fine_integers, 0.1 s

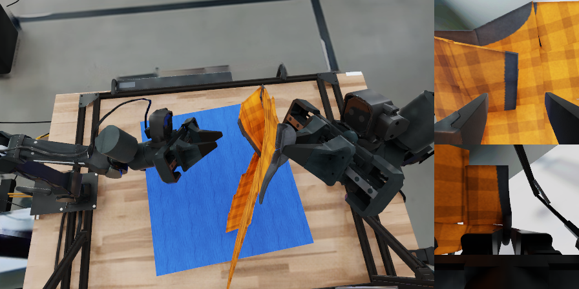R -135 -78 642, -3 88 47, -83 -28 48, 11. L -34 5 447, -3 -93 38, -71 29 64, 43. Camera -256 12 966, 38 -2 -92, -9 -100 -2
-13457,-7821,64204,-6478,11351,19241,1148,-3401,538,44731,11047,-4980,6787,4341

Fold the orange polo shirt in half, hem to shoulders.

-13469,-7829,64197,-6484,11349,19247,0,-3467,-850,45456,11018,-4999,6812,4348
